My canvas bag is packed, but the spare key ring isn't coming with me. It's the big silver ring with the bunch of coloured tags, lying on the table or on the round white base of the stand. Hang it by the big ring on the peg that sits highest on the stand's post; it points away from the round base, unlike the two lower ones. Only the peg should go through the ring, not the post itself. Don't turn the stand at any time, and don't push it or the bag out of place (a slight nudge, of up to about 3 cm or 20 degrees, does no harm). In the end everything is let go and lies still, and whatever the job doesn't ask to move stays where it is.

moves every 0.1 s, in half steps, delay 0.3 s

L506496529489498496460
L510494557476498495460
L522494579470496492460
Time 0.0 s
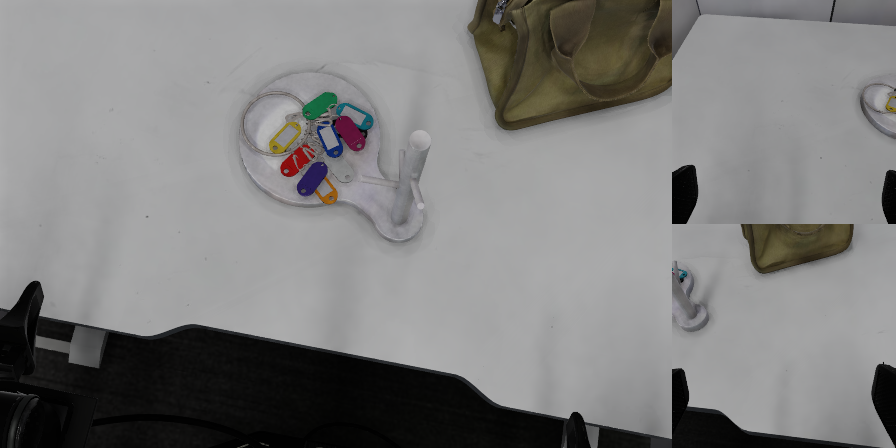C573 R562674262499551586599510495099 L421669291514553584599497485100

L530492586472496492460
L530496578476496493470
L535502570478496492487
L528500549487496495500
L532504555487492497500
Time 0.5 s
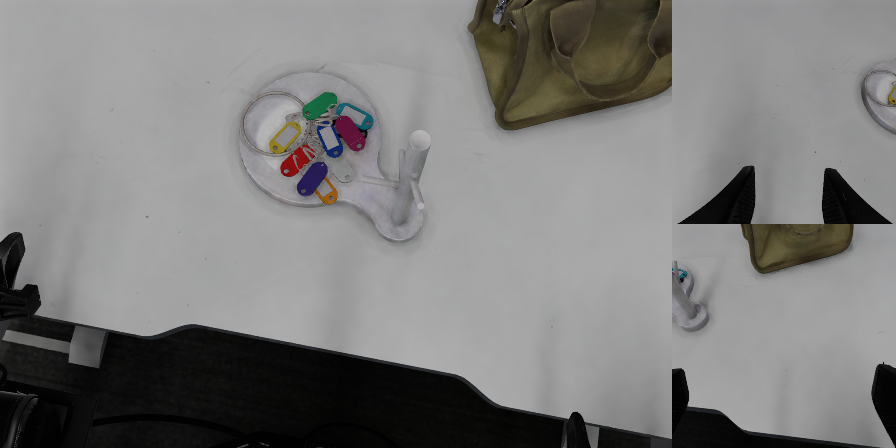C573 R562674262499551586599510495099 L425670304515569571599491488025

L531508561485490497500
L545518568478490494500
L551524569476490495500
L554526564476490495500
L556530562476488495500
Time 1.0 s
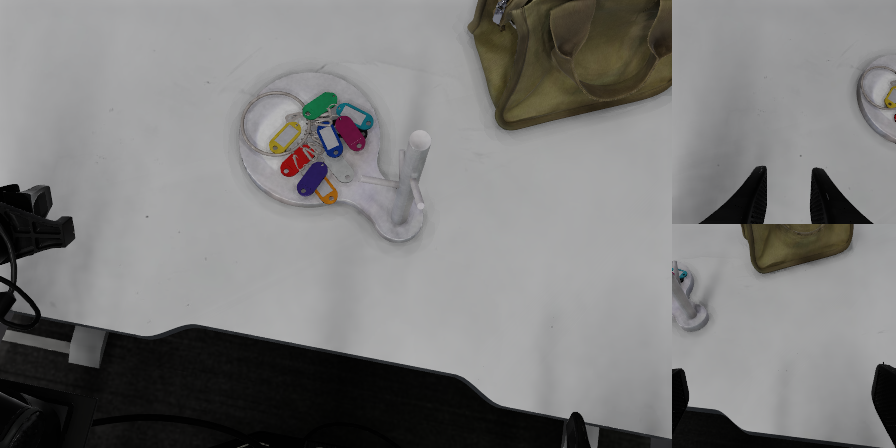C573 R562674262499551586599510495099 L431673315514579560599487494023

L557536560477486497500
L557538558477486497500
L558542555479484496500
L558546553479482498500
L557544550479482498500
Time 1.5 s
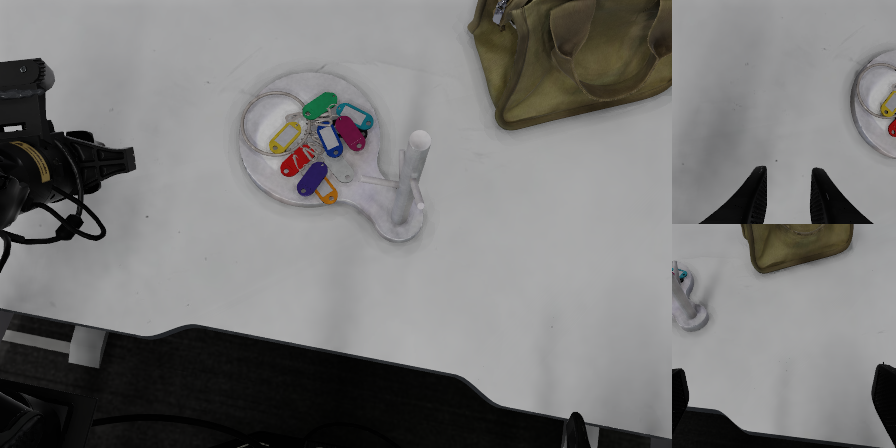C573 R562674262499551586599510495099 L442682327510589544599486506023

L558548545480480500500
L556552542480478500500
L554554536478478502500
L552558532478478504500
L553560528480478504500
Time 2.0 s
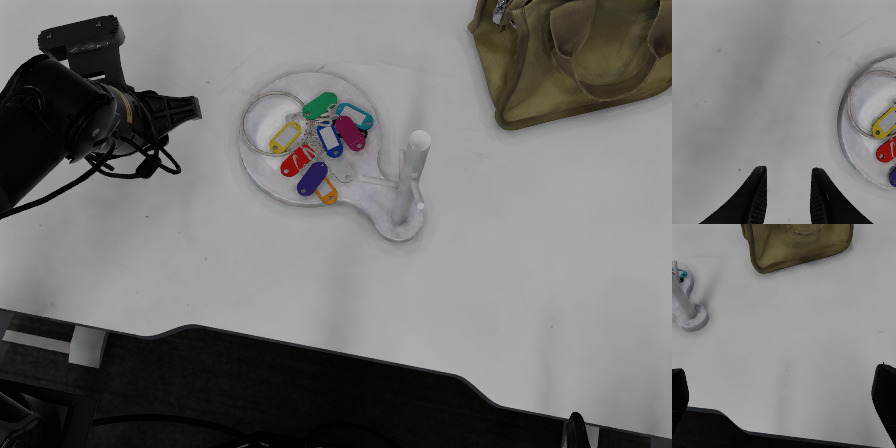C573 R562674262499551586599510495099 L453692337505595531597488521023

L550558523481478506500
L535540513487484505500
L528534508489486504500
L526530507491486504500
L526530507491486504500
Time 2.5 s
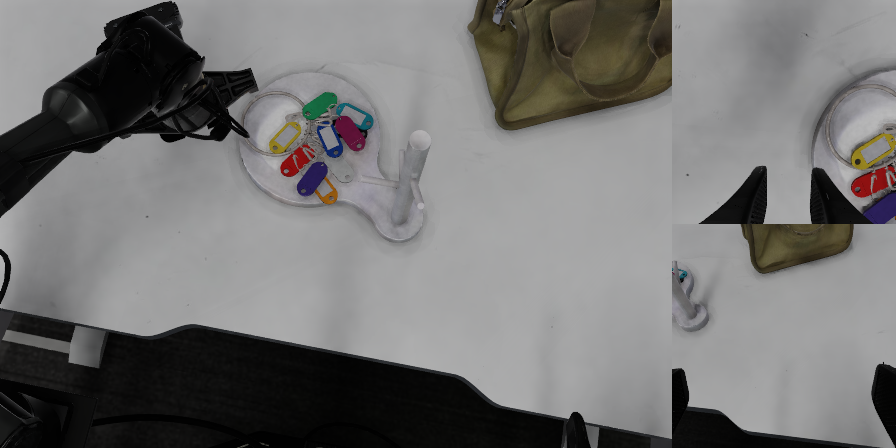C573 R562674262499551586599510495099 L463703344499598520593494535023

L521528504491488504500
L517522503493492504500
L515518501495494503500
L514516499495494503500
L514516499495494503500
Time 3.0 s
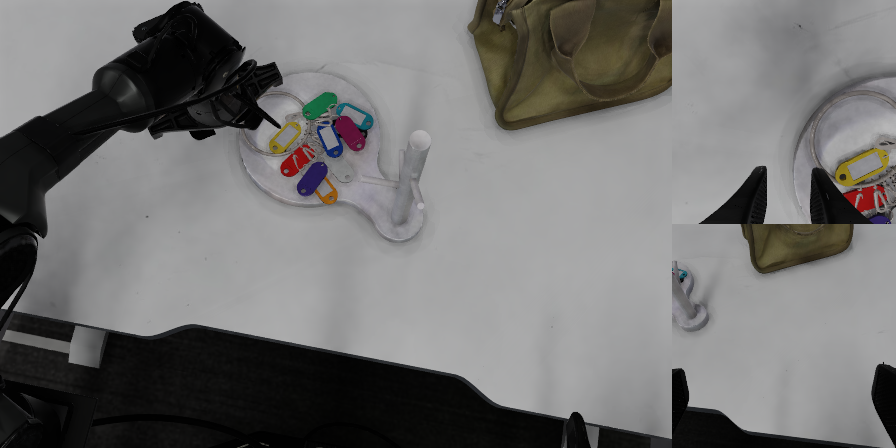C573 R562674262499551586599510495099 L467709346495599515590497543023

L514516499495494503500
L512516500495494503500
L508510498495496503500
L505506497
L503502495
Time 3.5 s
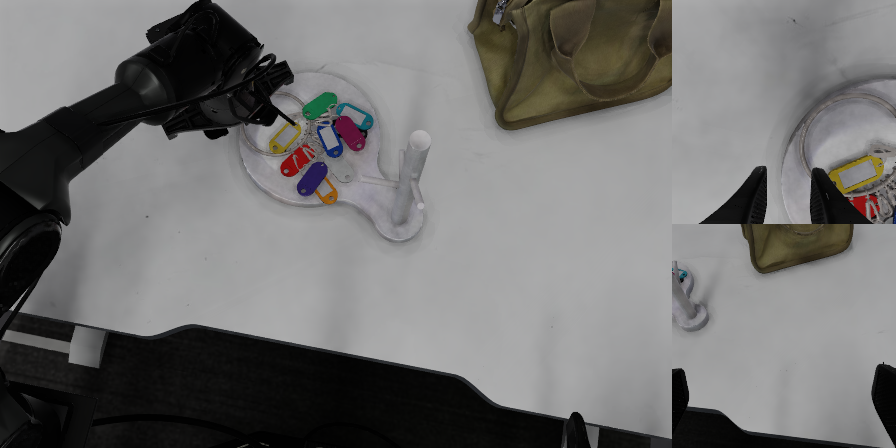C573 R562674262499551586599510495099 L470712347494599513589499546023

L503502493
L503504493
L503504493
L503502495
hold
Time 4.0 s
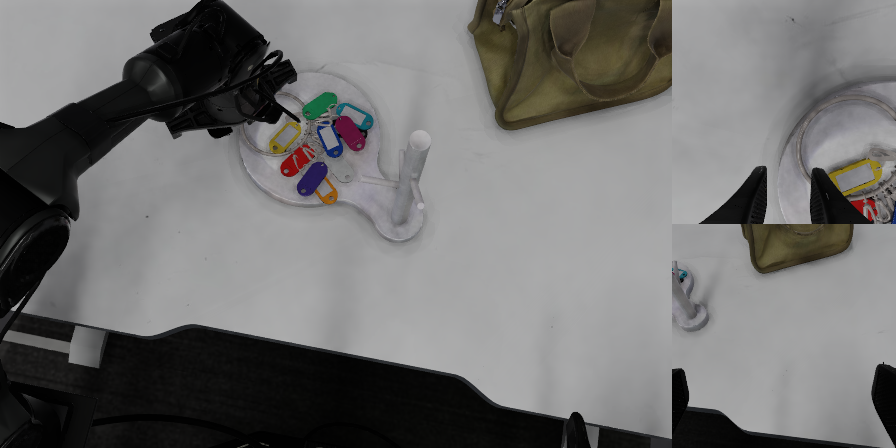C573 R562674262499551586599510495099 L470712347493599512588500547023

hold
hold
hold
L507522503500488500500
L511540506500478500500
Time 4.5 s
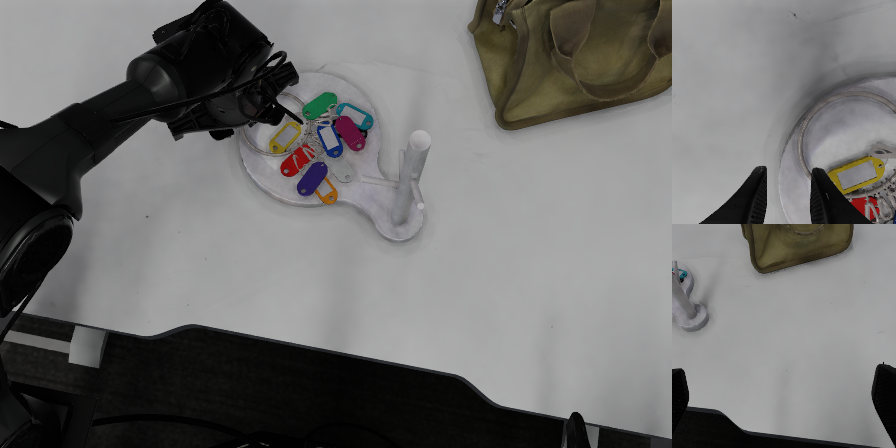C573 R562674262499551586599510495099 L470712347492599511588502547023

L513544505502476500500
L509540506502484500500
L506532511505492497500
L502528510
L500526508
L495524505
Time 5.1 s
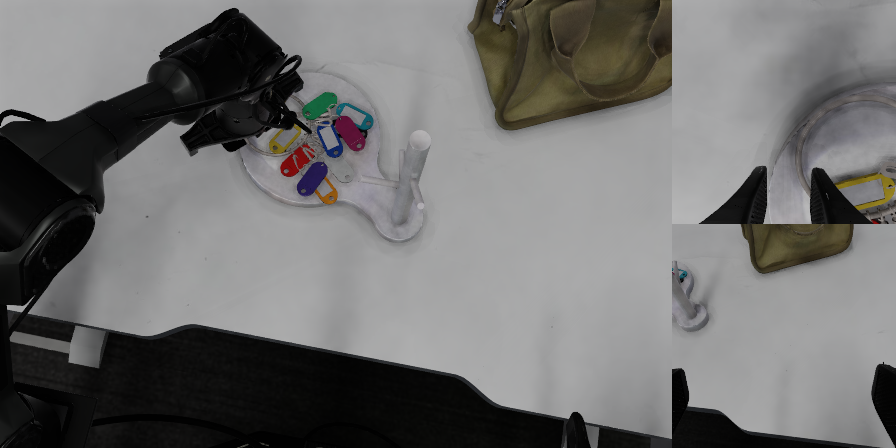C573 R562674262499551586599510495099 L472720346490599508581503558023

L495518505
L495518505
L495520505
L493522504
L493518504
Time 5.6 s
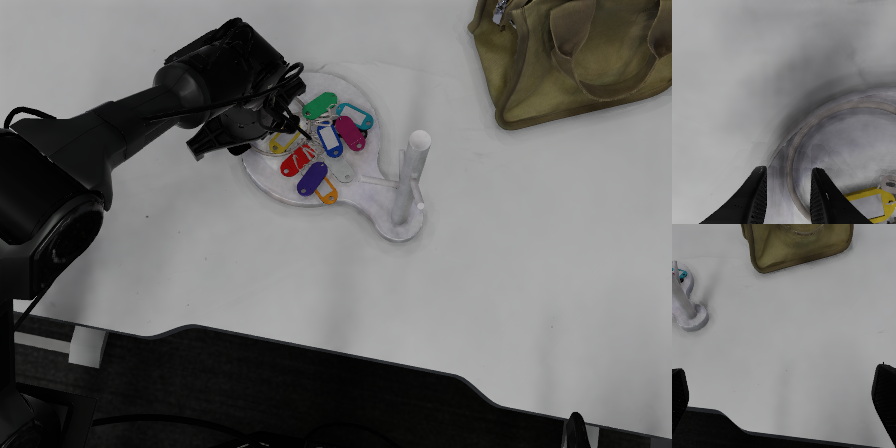C573 R562674262499551586599510495099 L472723347491599510581502558023

L493512504
L493508506
L493506504
L493506504
L493504504
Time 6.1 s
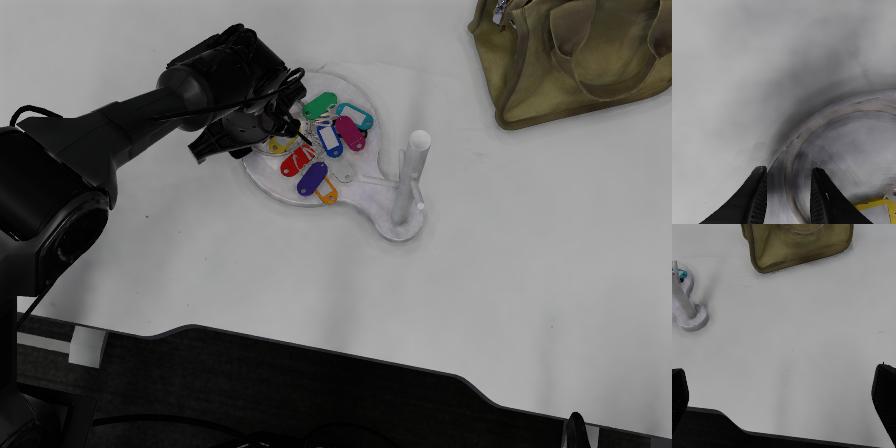C573 R562674262499551586599510495099 L472725347491599510581502558023

L495504503
L496504501
L498504500
L498504500
L498504498
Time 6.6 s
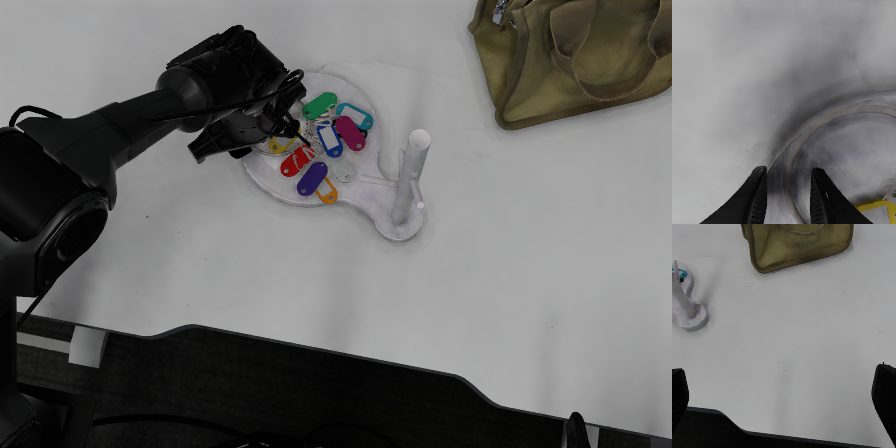C573 R562674262499551586599510495099 L472726347491599511582501558023

L498504498
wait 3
L498502498
L498502498498500502478
L498502498498500502478
L498502498498500500491
L499502496
L499502496
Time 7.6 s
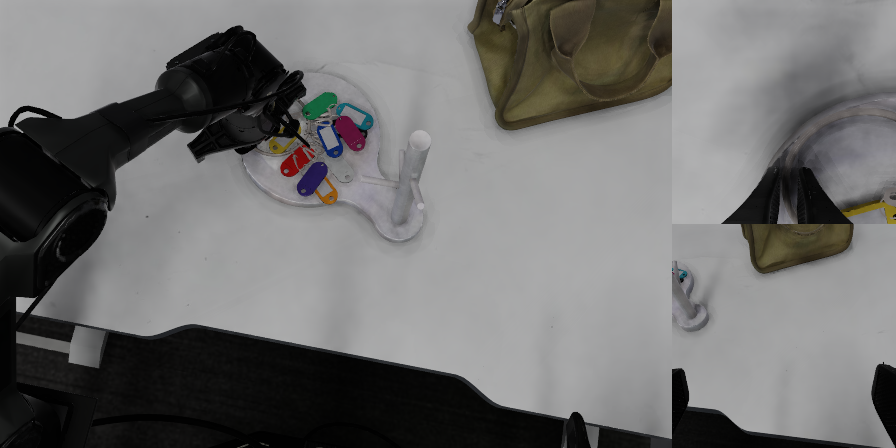C573 R562674262499551586599510495099 L472725348491599512582501557005

L499502496
L498486498501504504497
L495470503503506505497
L500440500512514508497
L501412496518522511497
L510386490526532509497
L521372481532538506497
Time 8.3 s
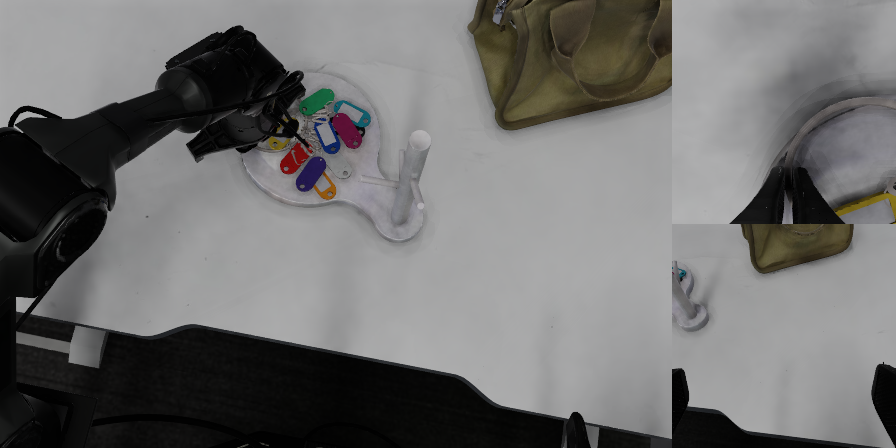C573 R562674262499551586599510495099 L471725347489599512583503556004

L523372475534540505497
L525378470536540505497
L524386469535540503497
L524390467535540503497
L524394467535538501497
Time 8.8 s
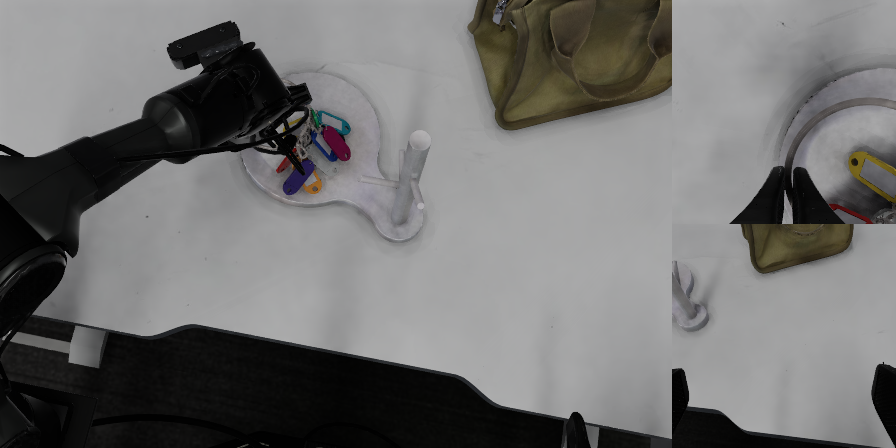C573 R562674262499551586599510495099 L473706343487594531594501535004

L524396467535538501497
L523402465535540499497
L523406465535540499497
L527410464536540499497
L531412463536540497497
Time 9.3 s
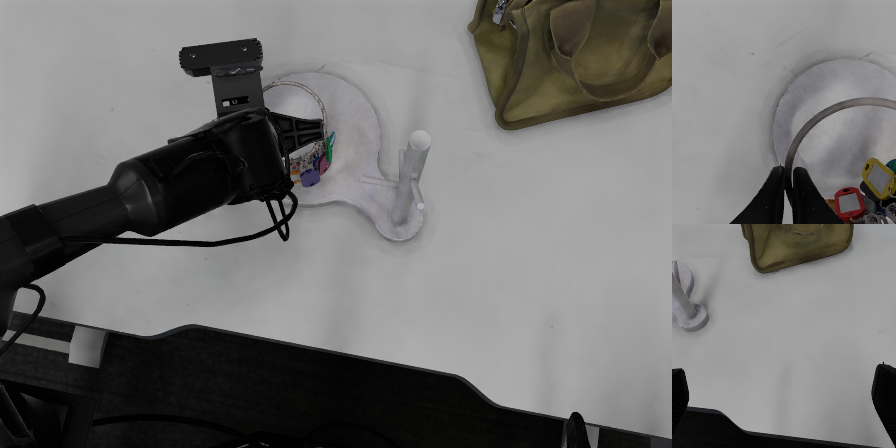C573 R562674262499551586599510495099 L477692336494587549599501512004

L534416465536540497497
L537420464536540495497
L544424464535540493497
L550428463533540493497
L557432462533540493497
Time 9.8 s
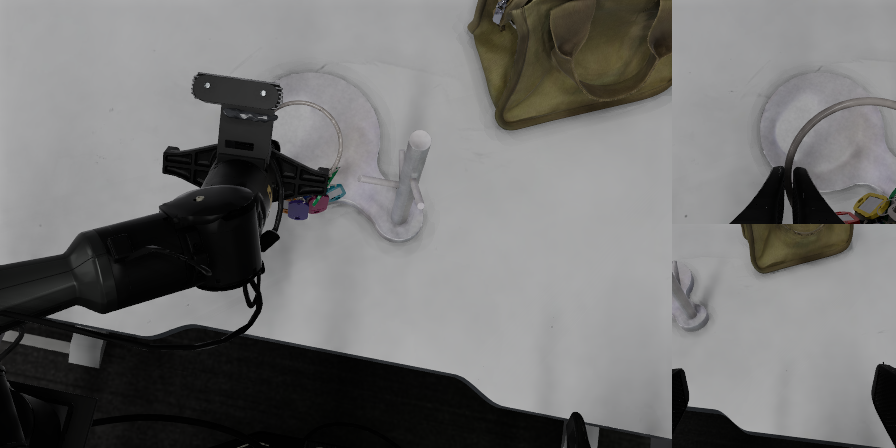C573 R562674262499551586599510495099 L481680327507574567598507482004

L563434459533540493497
L573442457531538494497
L573448458529536492497
L561456467523528491497
L554468475517522494497
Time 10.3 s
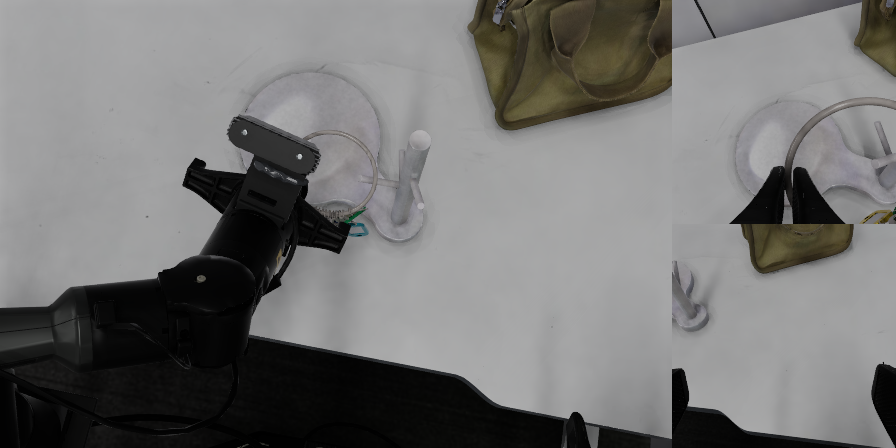C573 R562674262499551586599510495099 L491673319525560576589516458004

L549474478515516495497
L545476479513514493497
L541474481511512492497
L536472485509510492497
L534470487506508491497
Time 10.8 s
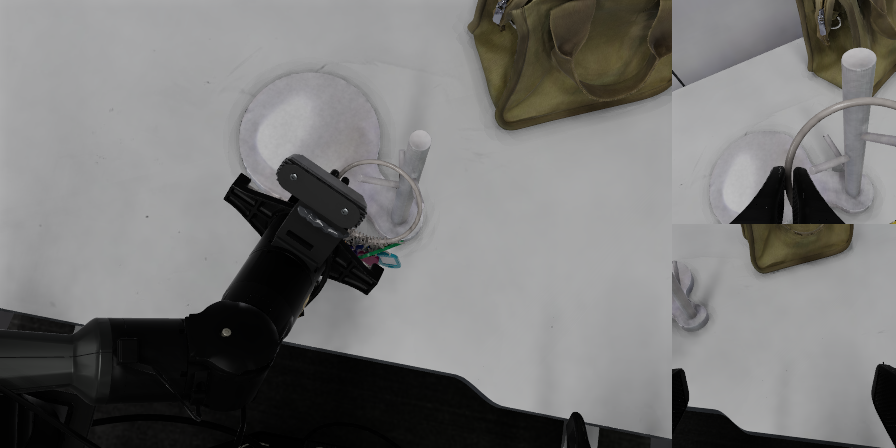C573 R562674262499551586599510495099 L501672313536553577581523446004

L532468487506508491497
L532466487508508488497
L532466487508508490497
L528466488506508489497
L523466491504506489497
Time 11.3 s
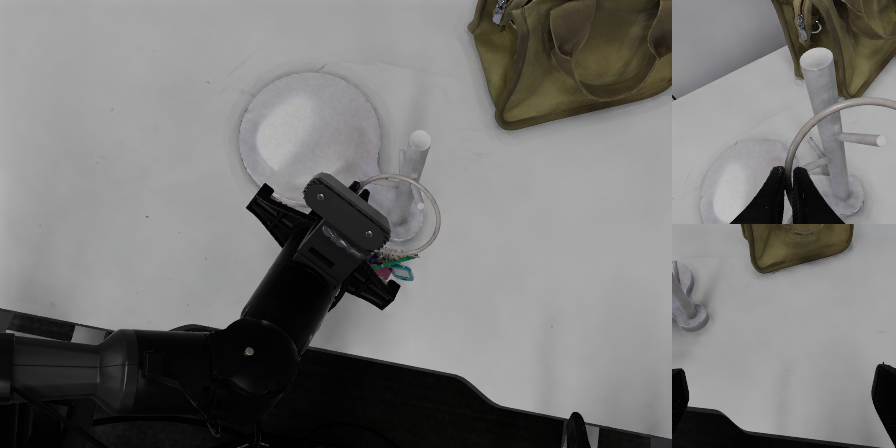C573 R562674262499551586599510495099 L505673312538551577578527444004

L519464492503504487497
L517464492502504487497
L515464493502504487497
L515464495502504489497
L511470496502502491497
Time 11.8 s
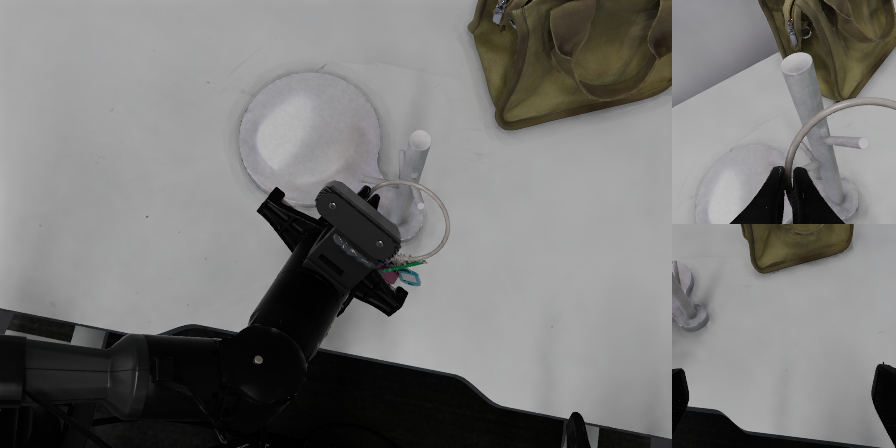C573 R562674262499551586599510495099 L506673311540550577577528442004

L505476497503502493497
L500484498
L498490500
L498496500
hold
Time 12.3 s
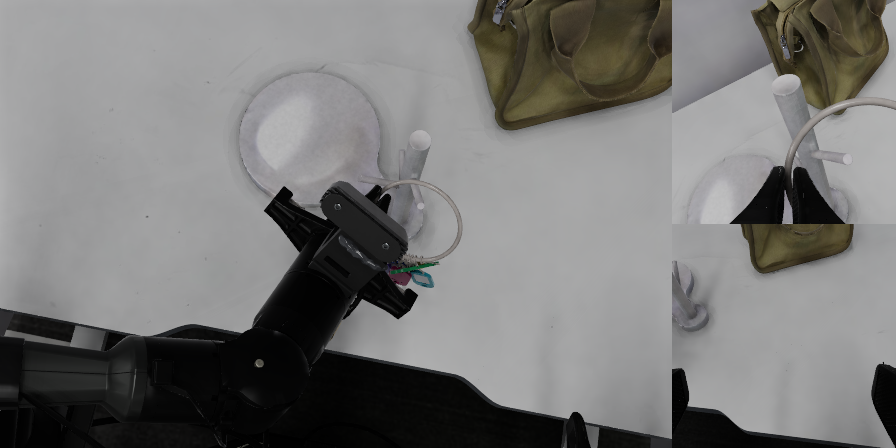C573 R562674262499551586599510495099 L509670310543547577577526441004

hold
L503526514
L507548525
L508558527
L501566526
L496564521
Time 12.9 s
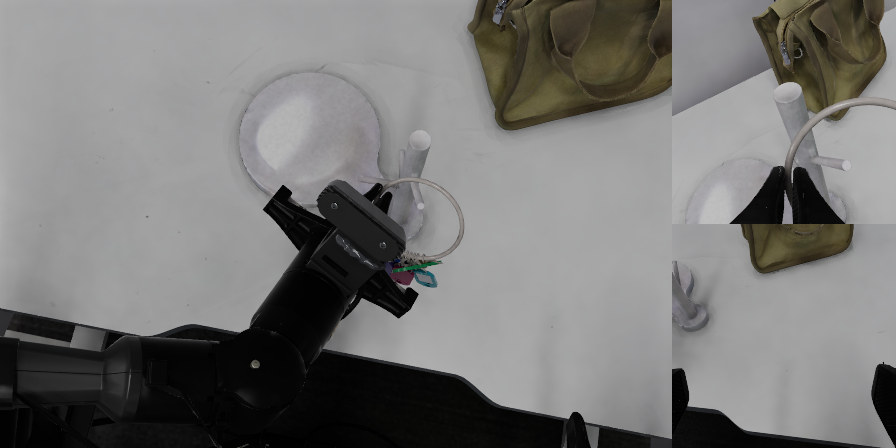C573 R562674262499551586599510495099 L510670311545545577577523441004

L494558520
L493552516
L493546514
L492538512
L492536510499498504497
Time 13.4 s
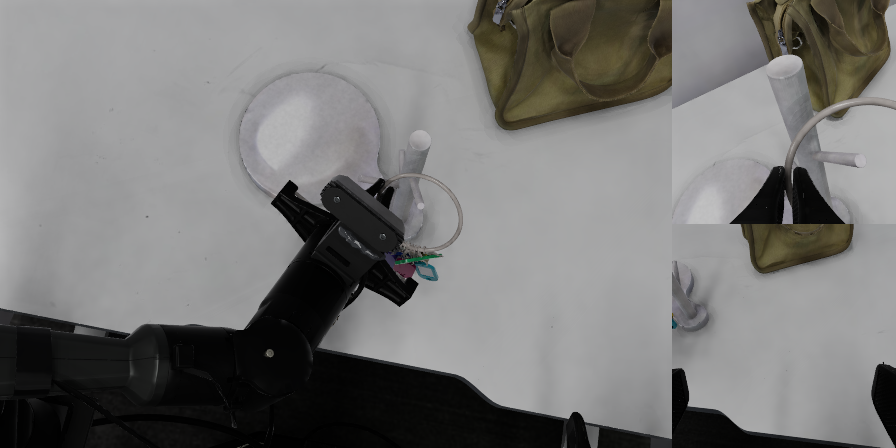C573 R562674262499551586599510495099 L510678315545545577577523441004

L490536510499498504497
L490538512497498507497
L490540512497498507497
L490536510497498507497
L489530508499498506497
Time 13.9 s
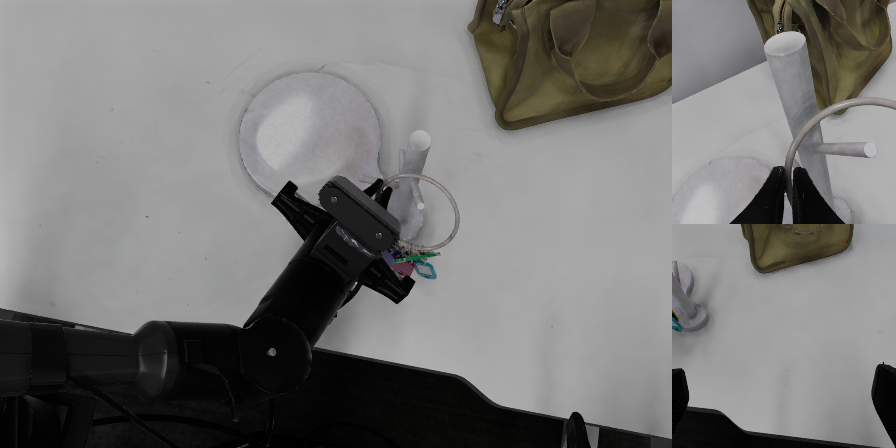C573 R562674262499551586599510495099 L510682316546545577577523441004

L491524506499498506497
L491522506499498506497
L491522506499498506497
L491522506499498506497
L491520506499498506497
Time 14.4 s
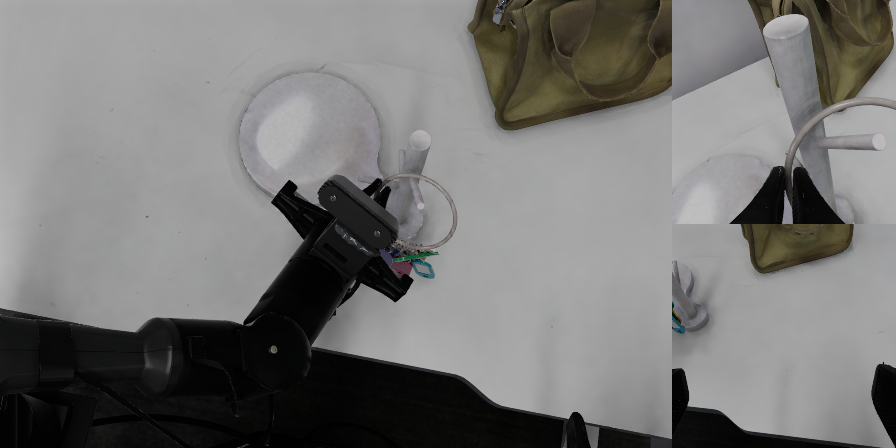C573 R562674262499551586599510495099 L510683316546545577577522441004

L495512503
L498504502
hold
hold
hold
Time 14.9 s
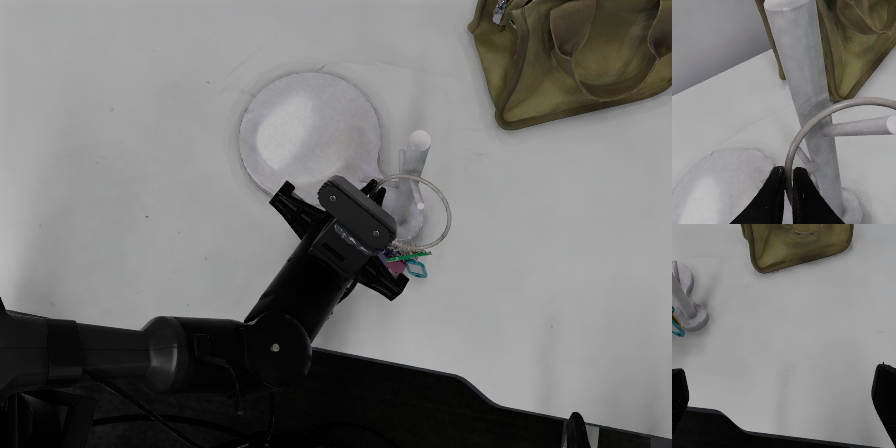C573 R562674262499551586599510495099 L509686317544547577577524441004

L500500500500500500514
L500500500500500500514
L500500500500500500510
hold
hold
hold
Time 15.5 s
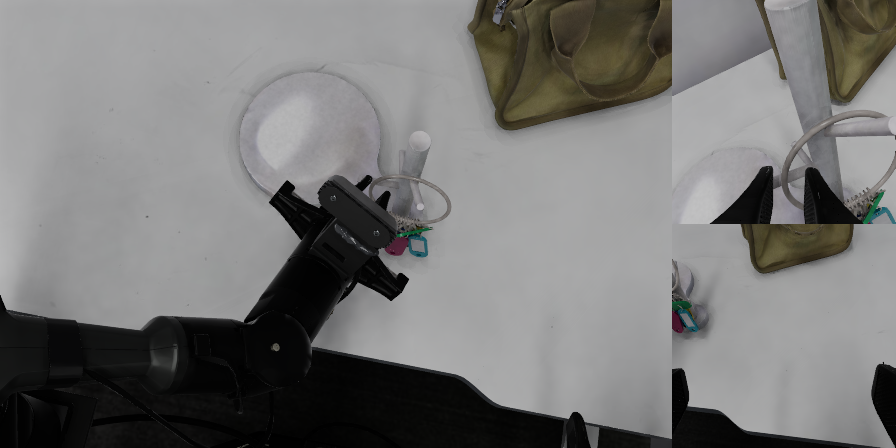C573 R562674262499551586599510495099 L509686317544547577577525441017

L495488487
L491476475
L483452457500498500513
L477432439500498500513
L473420430500498498526
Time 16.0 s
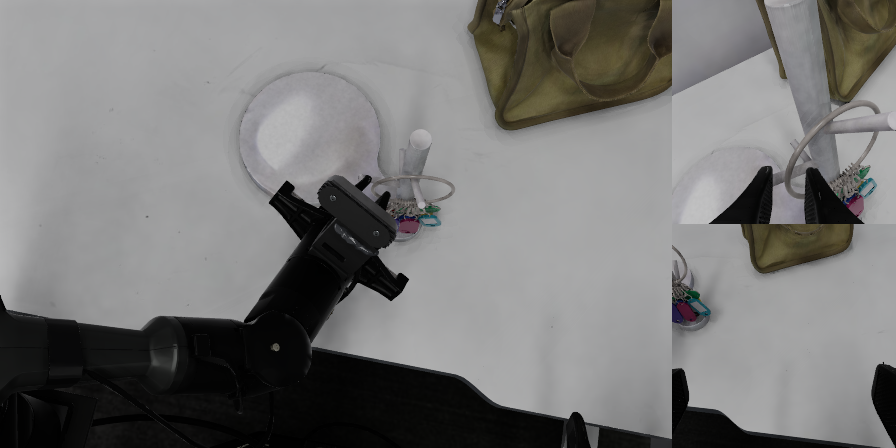C573 R562674262499551586599510495099 L508685316544547577577525441017

L471416426500498498521
L477440450500498498510
L487468474
L492488491
L497492495
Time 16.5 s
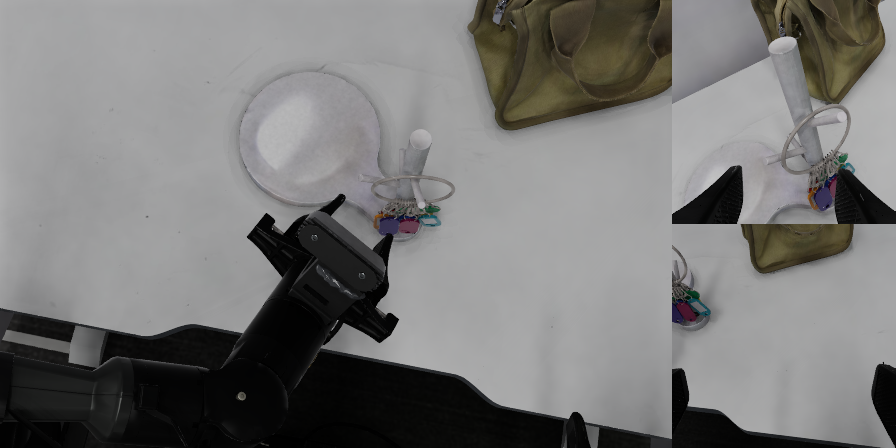C573 R562674262499551586599510495099 L504672303544546577577525441050

L499492494
L499492494
L499492496
L500494498
L500496498
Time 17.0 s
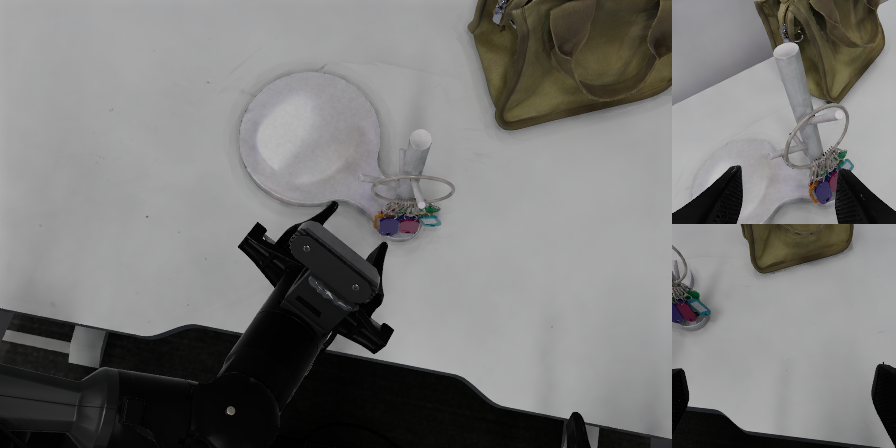C573 R562674262499551586599510495099 L503671303543547577577525442050

hold
hold
hold
hold
hold
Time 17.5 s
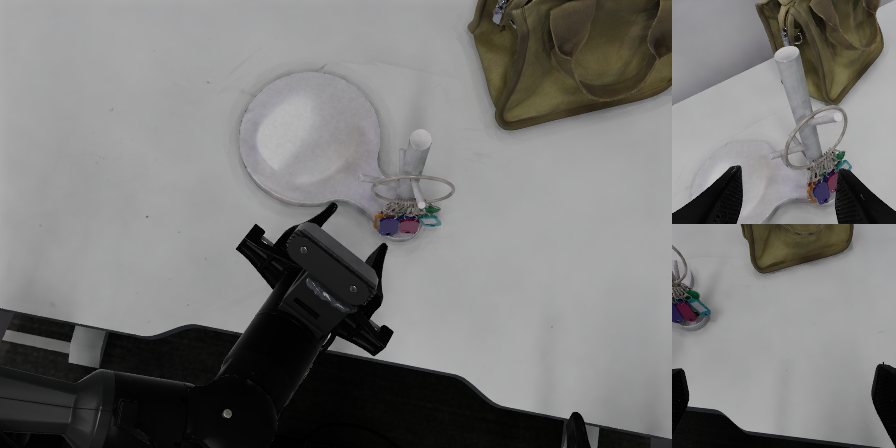C573 R562674262499551586599510495099 L503670302543546577578524442050

hold
hold
hold
hold
hold
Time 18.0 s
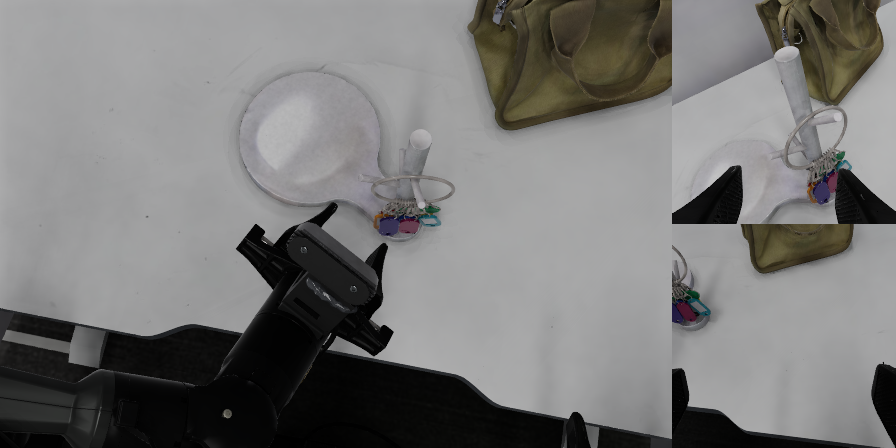C573 R562674262499551586599510495099 L503670302543546577578524442050

hold
hold
hold
hold
